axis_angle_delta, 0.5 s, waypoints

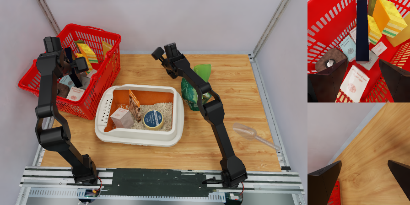R 608 -10 81, 67 36 -65, -33 -64 -69, 85. L 423 415 233, 54 20 -82, 34 -94 0, 58. Camera -158 2 945, 50 3 -86, 2 -100 -2

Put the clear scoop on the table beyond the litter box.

right position: 0.0 0.0 -0.1; rotation: 0.32 -0.94 -0.10 0.2; gripper: 8.6
left position: -4.8 -1.3 7.7; rotation: 0.02 0.98 -0.18 0.3; gripper: 5.7
